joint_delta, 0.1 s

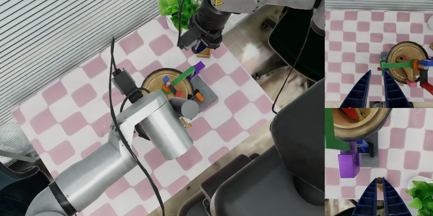R joints -76 -53 67 -77 86 -74 34, 447 -148 173, -1 25 -97, 100 7 1, 10. L joints -99 72 -76 -135 78 82 -2, 363 142 309, 43 0 -90, 4 -100 2, 24. Camera 153 208 1120, 20 -15 -97, -59 -81 0

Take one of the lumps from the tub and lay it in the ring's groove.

R429556523531462460395490 L501500501500500500500499
